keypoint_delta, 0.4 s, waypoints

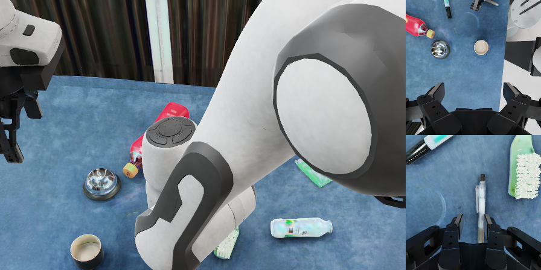R -47 781 427, -1 100 -1, 91 0 -41, 31. L -266 501 465, 0 100 -1, -5 -1 -100, 85. Camera 815, 0 73 68, 100 0 0

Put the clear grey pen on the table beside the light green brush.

R503389499465501517539500485
